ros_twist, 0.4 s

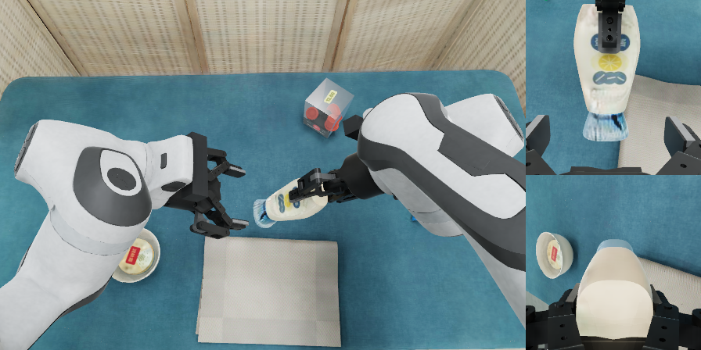R 450 -107 229, -5 64 -76, 7 -76 -64, 43. L 440 10 249, 6 -71 -70, -100 -8 0, 85. Camera 236 -24 863, 38 0 -93, 1 -100 1

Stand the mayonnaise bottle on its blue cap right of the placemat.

right_twist: {linear: {x: 0.003, y: -0.143, z: -0.036}, angular: {x: -0.24, y: -0.02, z: -0.01}}
right_gripper: {position: 0.003}
left_twist: {linear: {x: -0.001, y: 0.013, z: 0.013}, angular: {x: 0.00, y: 0.00, z: 0.00}}
left_gripper: {position: 0.085}
